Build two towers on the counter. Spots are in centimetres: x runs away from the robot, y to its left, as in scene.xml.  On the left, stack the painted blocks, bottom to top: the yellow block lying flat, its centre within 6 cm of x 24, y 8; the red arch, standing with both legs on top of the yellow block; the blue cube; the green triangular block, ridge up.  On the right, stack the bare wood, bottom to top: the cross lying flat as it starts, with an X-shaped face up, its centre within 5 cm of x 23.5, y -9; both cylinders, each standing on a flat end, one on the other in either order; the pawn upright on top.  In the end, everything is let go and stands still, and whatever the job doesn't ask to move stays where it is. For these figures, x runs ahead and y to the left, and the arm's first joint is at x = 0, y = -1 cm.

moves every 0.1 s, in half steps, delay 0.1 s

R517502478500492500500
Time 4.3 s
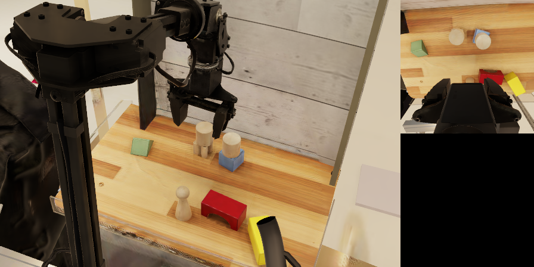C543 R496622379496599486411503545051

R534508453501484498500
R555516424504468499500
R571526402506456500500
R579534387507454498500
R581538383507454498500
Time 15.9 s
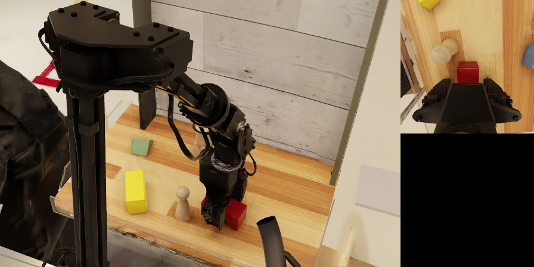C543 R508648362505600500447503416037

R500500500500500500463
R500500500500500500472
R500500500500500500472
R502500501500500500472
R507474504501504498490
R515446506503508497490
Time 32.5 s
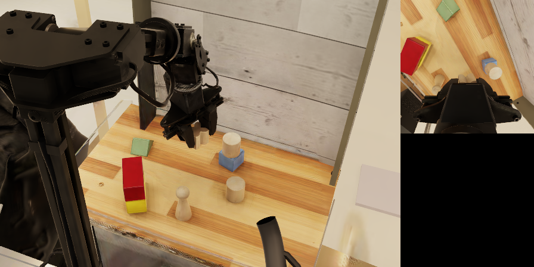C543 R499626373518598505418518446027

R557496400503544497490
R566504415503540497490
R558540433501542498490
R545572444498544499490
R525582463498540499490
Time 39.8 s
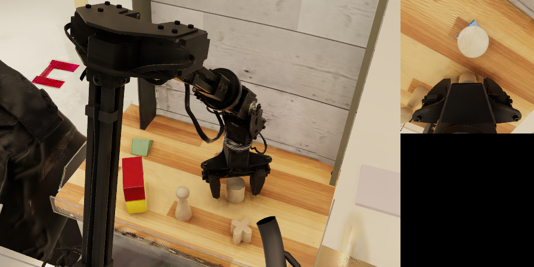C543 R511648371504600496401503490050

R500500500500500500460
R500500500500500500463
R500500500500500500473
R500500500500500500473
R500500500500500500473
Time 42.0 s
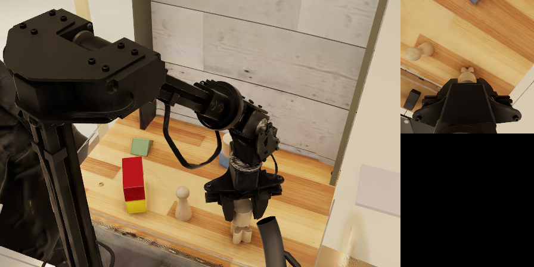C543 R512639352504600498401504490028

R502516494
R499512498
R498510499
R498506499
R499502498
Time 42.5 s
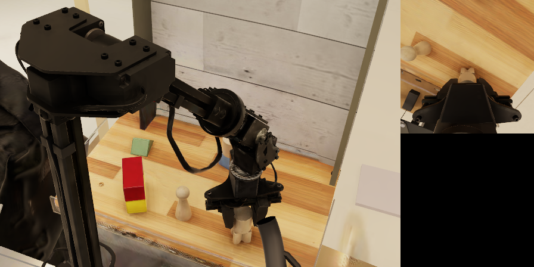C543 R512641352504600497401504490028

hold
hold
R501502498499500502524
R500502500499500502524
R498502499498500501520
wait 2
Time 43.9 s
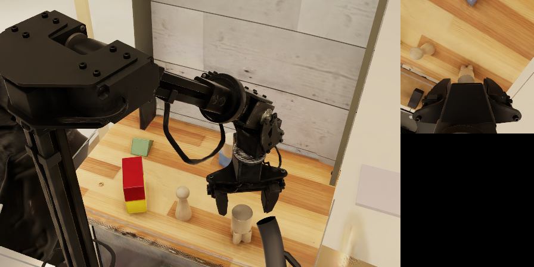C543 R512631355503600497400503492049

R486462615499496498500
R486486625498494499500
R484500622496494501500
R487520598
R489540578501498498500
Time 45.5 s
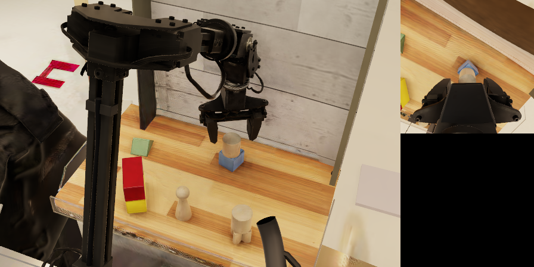C543 R510637387504600497401503490050

R498524499
R498516499
R498512499
R498506499
R498504499
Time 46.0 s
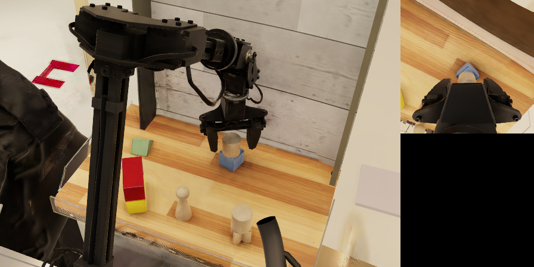C543 R510640387504600496401503490050

hold
hold
R498502499500500500460
R498502499500500500460
R498500499500500500463
R498500499500500500473
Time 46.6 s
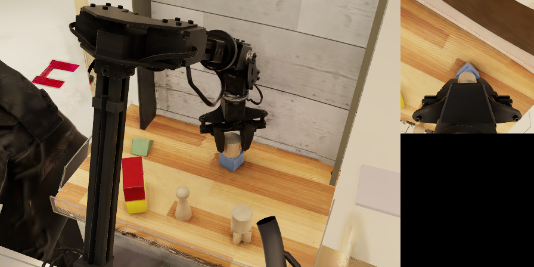C543 R510640387504600496401503490028

R498500501500500500473
R498502499500500500473
R502476501502500501490
R506452502502502499490
R508444463
R512440427500500500490
R510442397
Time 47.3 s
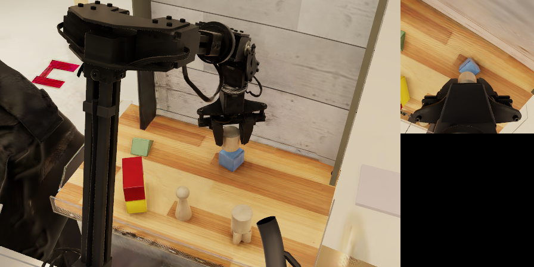C543 R509633382504600496401503490028

R514448383
R511456387
R511464393
R509490417
R507512438504502499490
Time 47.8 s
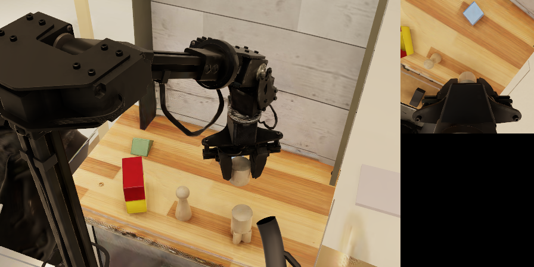C543 R511626356503600496400503491028

R505524468
R501528490500502500490
R500516500
R499506498
hold
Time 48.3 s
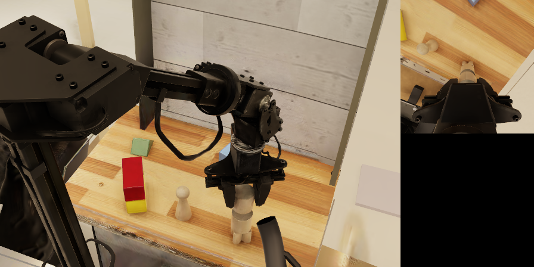C543 R512630352504600496401503490028

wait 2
R501506498
R501514496
R501516496
R501516496
R501512498
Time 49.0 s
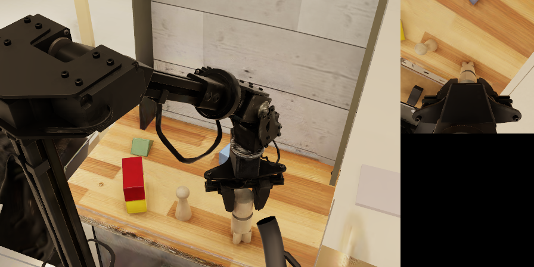C543 R512633352504600496401504491028

R499508502
R500504500
hold
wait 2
R500502500500498500524
R500502500500500500524
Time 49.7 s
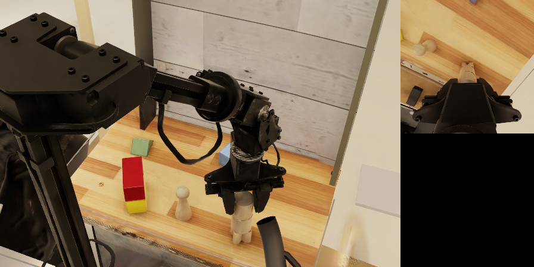C543 R512633352504600496401504491030

R498502499499500502520
hold
hold
hold
hold
R505476504502500499500
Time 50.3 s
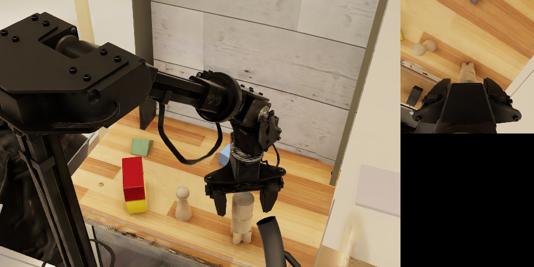C543 R512634352504600496401503490049

R511450505505500497500
R503434518503510497500
R499426535504520495500
R493454562501532496500
R491484585499538498500
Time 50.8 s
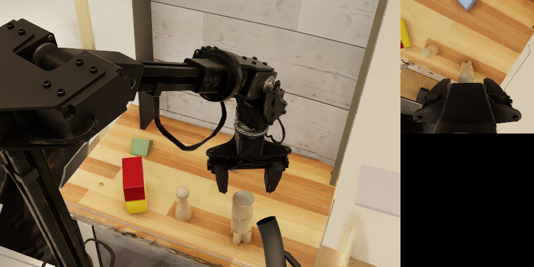C543 R512622357504600497400504506049

R491512607498544499500
R488532617498550499500
R486548615498552499500
R485558606498550501500
R487564575499542502500
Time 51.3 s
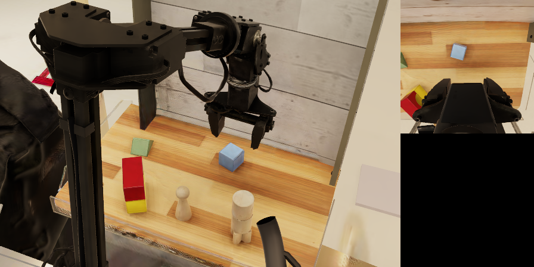C543 R509629383500600495414503551049

R490566551499536502500
R495552519498520501500
R501538502498508499500
R501516498
hold
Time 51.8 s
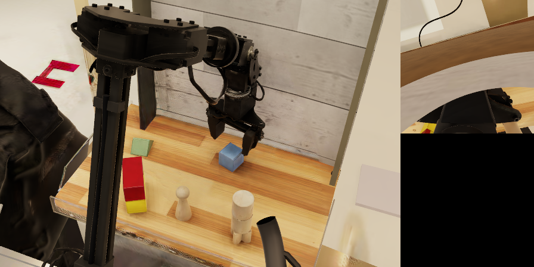C543 R509640389500600495423503563050

hold
hold
hold
hold
hold
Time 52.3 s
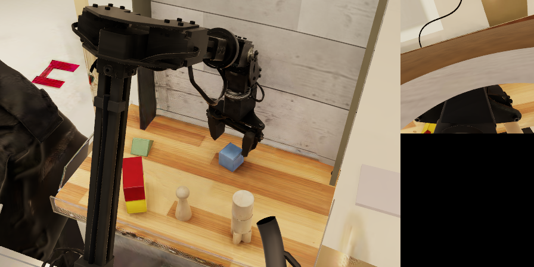C543 R509640389500600495423503564050

R498510499
R499520498
R499528496
R497532495
R497528497
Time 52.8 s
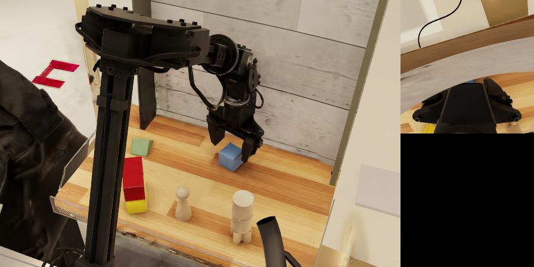C543 R509644388500600495424503565050

R499524498
R498516499
R498510499
R498504501
hold
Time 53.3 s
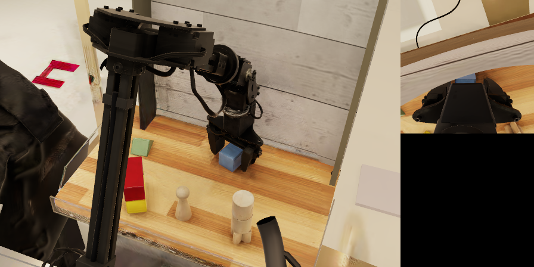C543 R509648388500600495424504565050

hold
hold
R498502501500500500460
R500502500499500502460
R498502499499500502463
R500500500500500500472
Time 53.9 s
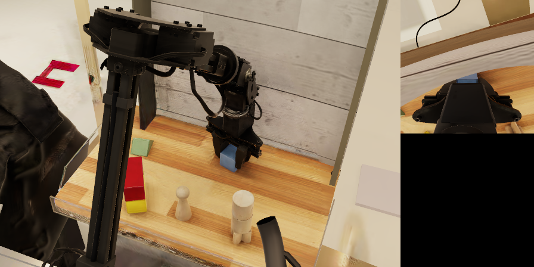C543 R509648388500600495424503565029

R500500500500500500472
R500500500500498500472
R492476498500494500490
R484452498499490502490
R455434481500468500490
R428420469502446499490
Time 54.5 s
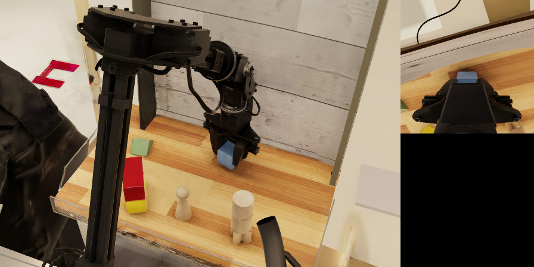C543 R506643387500600495420503559029

R403420454502434499490
R393426451502430499490
R391434451502430499490
R393440451502434499490
R413468461502444499490
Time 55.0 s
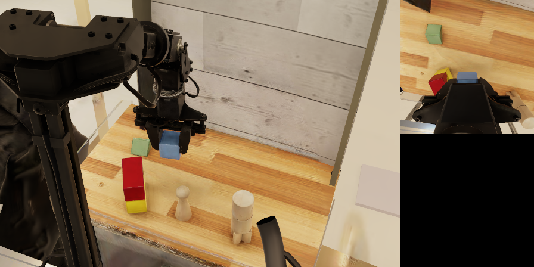C543 R482627374502600495401502510029

R431494472505454497490
R463516485502472499490
R485528494500486500490
R498518499
R501508498
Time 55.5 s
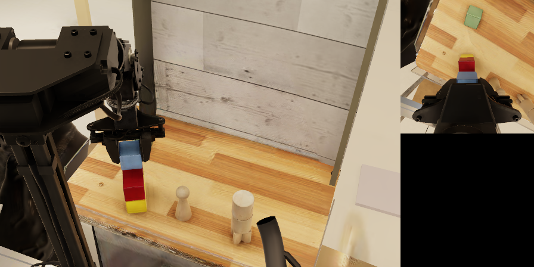C543 R473630370503600497400503491029

hold
hold
R500506500
R501514498
R499516498
R499514498
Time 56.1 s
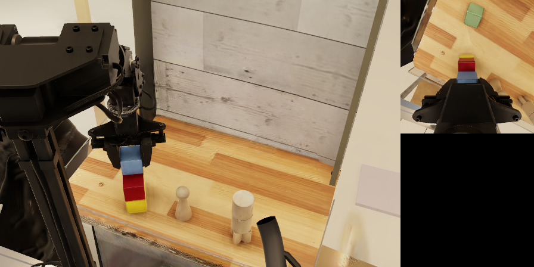C543 R473632370503600497401503490029

R501510498
R500508500
R500504500
hold
hold
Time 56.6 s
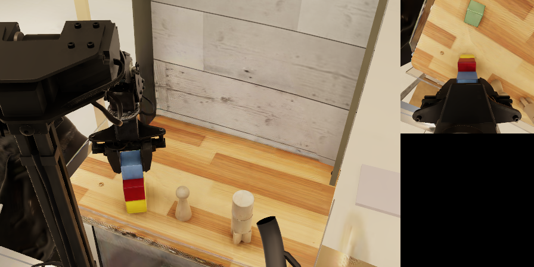C543 R473633370504600497401503490029

hold
R500502500500498500522
R500502500500498500522
R500500500498498499519
hold
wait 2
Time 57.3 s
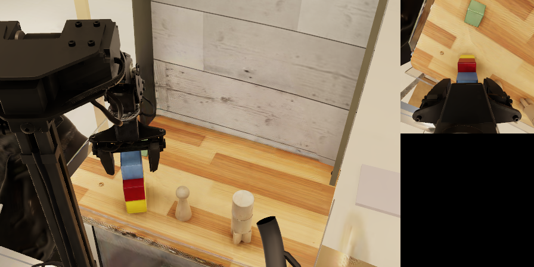C543 R473634370504600497401503489049

hold
R498470506502498499500
R497444512504496499500
R497430524509506498500
R499428539515518498500
R498466572515528498500
R500502604517532499500
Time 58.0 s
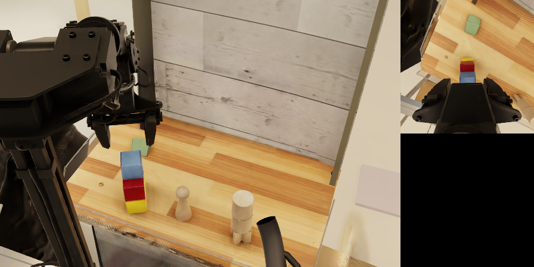C543 R472621377504600503400504498049

R500546610515534498500
R500574604515534498500
R499590562511528499500
R499598525506524500500
R505572505502516501500
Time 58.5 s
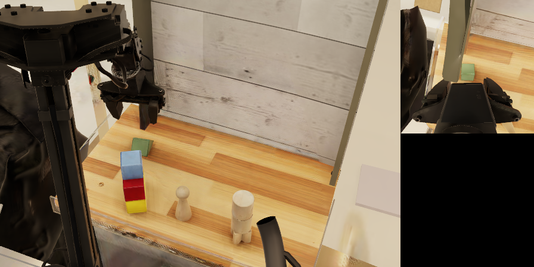C543 R472639399507599515403503525049

R507546498498508499500
R506518500500506500500
R504506499
R504502499
R504502499
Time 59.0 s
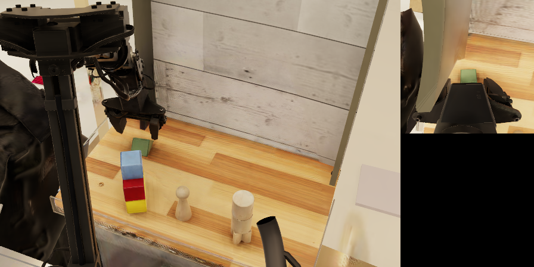C543 R472643398507599514404503526050

R504500499
hold
R504500499
R504500499
R504500499
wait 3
R506508502
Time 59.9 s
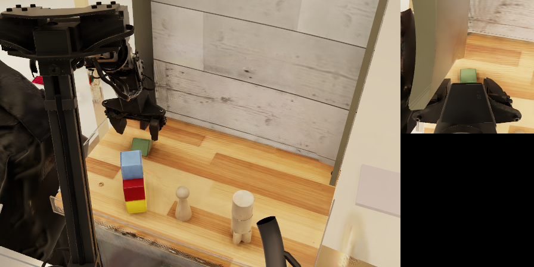C543 R472643398507599514404503527050

R510516501
R509524498
R507530496
R507526496
R505522497
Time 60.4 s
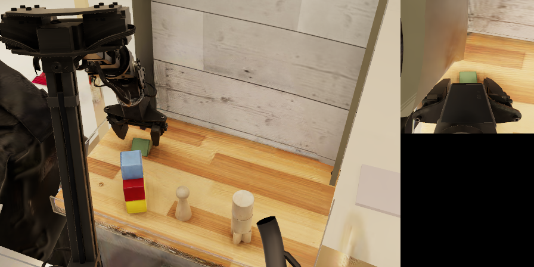C543 R472648399507599515404503528050

R502514501
R499510498
R501506498
hold
hold
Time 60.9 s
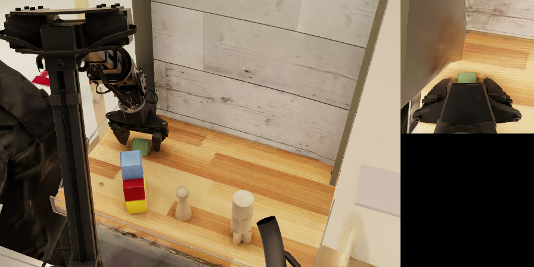C543 R473650399507599515404503528050

hold
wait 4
R499500502500500500460
R499500502500500500460
R500500500500500500463
R500498500500500500472
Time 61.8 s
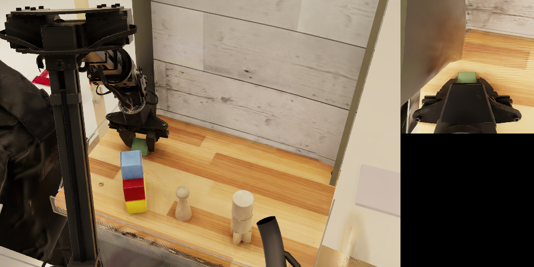C543 R473650398507599514404503528029

R500500500500500500472
R500500500500500500472
R503470505502500501490
R504442509504498501490
R502402501504488501490
R501372490506476502490
R499378460505474504490
